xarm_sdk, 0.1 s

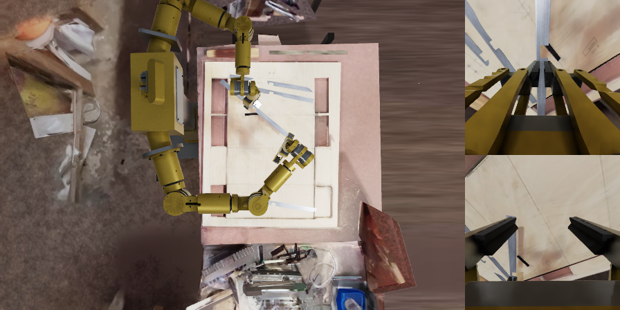R 497 -217 125, -1 2 -100, -52 -86 -2, 90. L 347 18 94, 1 -1 -100, -66 -75 0, 8. Camera 278 -312 2025, -2 4 -100, 100 -2 -2
right.set_servo_cartesian([497.0, -216.6, 125.2, -179.0, 1.0, -31.1])
right.set_gripper_position(837)
left.set_servo_cartesian([346.8, 18.2, 94.3, 179.8, -0.8, -41.1])
left.set_gripper_position(77)

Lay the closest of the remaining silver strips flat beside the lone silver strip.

right.set_servo_cartesian([475.1, -134.7, 111.1, -179.6, 1.9, -34.7])
right.set_gripper_position(850)
left.set_gripper_position(24)
